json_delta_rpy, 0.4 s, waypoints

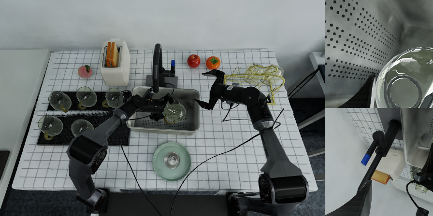R 412 -132 275, 53 60 -59, -84 29 -46, 99. L 392 -9 116, 24 -67 -70, 44 -57 70, 88. Camera 9 -1 937, 42 3 -91, 3 -100 -2

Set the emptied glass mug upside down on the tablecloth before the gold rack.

{"right": {"position": {"x": -68.1, "y": -17.5, "z": -1.2}, "rotation": {"roll": -9.6, "pitch": 0.7, "yaw": 0.0}, "grip": 1.00}, "left": {"position": {"x": -20.7, "y": -32.3, "z": 39.0}, "rotation": {"roll": -16.3, "pitch": 12.9, "yaw": -0.2}, "grip": 0.47}}
